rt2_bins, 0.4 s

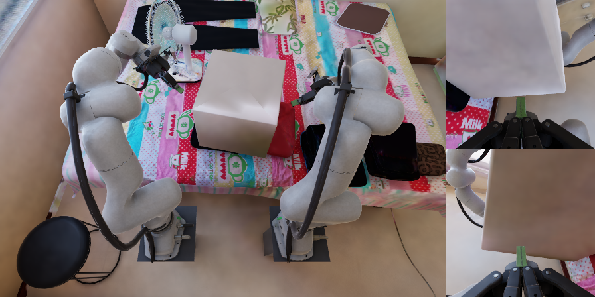R 452 -279 299, -32 93 -14, 35 -2 -94, 0. L 511 216 308, -55 -76 -35, -44 -10 89, 0. Camera -195 35 1133, 45 -1 -89, 0 -100 1

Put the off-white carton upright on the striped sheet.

0 133 135 123 160 126 124 254 134 112 125 73 145 137 255
